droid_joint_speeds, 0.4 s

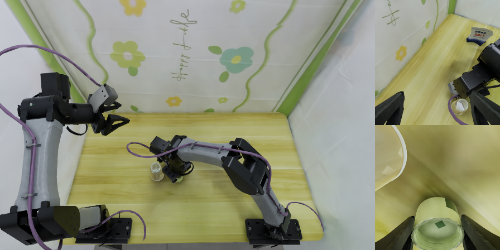R joints 60 126 93 -56 0 15, 208 51 29, 1 1 -100, 71 -71 0, 45. L joints 10 75 89 -75 53 54, 279 221 360, 42 -74 -52, -86 -51 2, 66. Camera -128 24 908, 56 -2 -83, 0 -100 2

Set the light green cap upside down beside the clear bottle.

[0.01, 0.00, 0.00, 0.01, 0.00, 0.01, 0.69, -0.01, 0.00, 0.00, 0.00, 0.00, -0.01, 0.26]
